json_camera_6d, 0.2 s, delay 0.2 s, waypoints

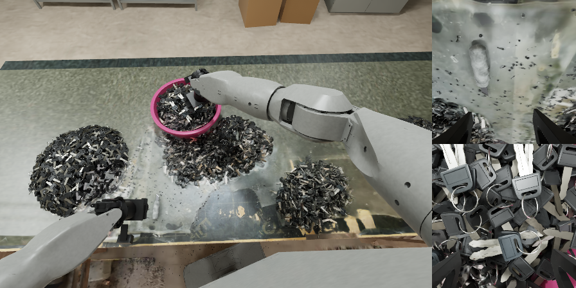R -76 -178 965, -14 23 96, 85 -46 24, 84. L -280 232 775, 5 22 97, -100 2 4, 57. Base. Head -20 63. Camera 897, 0 -46 -89
{"right": {"position": [-0.076, -0.178, 0.965], "rotation": [-0.501, -0.856, 0.126, 0.853, -0.465, 0.235], "gripper": 0.084}, "left": {"position": [-0.280, 0.232, 0.775], "rotation": [0.008, 0.974, -0.224, -0.999, 0.019, 0.044], "gripper": 0.057}, "base": [0.000, 0.000, 0.000], "head": [-0.355, 1.103]}

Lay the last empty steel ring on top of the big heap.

{"right": {"position": [-0.078, -0.179, 0.964], "rotation": [-0.508, -0.851, 0.134, 0.850, -0.471, 0.236], "gripper": 0.085}, "left": {"position": [-0.281, 0.232, 0.775], "rotation": [0.008, 0.976, -0.216, -0.999, 0.017, 0.041], "gripper": 0.057}, "base": [0.000, 0.000, 0.001], "head": [-0.354, 1.104]}
